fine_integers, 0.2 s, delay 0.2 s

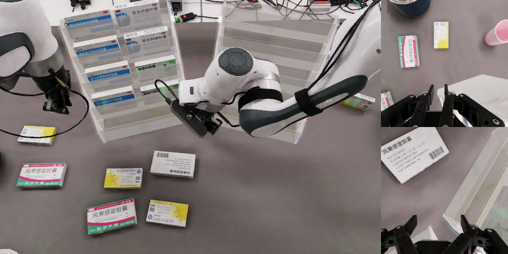R 444 19 61, 19 28 -94, 63 70 33, 88. L 421 377 184, 1 14 -99, 100 -7 0, 26. Camera -23 2 799, 52 3 -86, 0 -100 -4
44364,1858,6106,10681,28263,5063,8832,42074,37707,18445,-22222,-20745,-1607,2574

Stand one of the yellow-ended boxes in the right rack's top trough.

43148,1403,9252,16000,27047,4504,8860,42762,45020,14177,-22162,-20256,-2144,2537
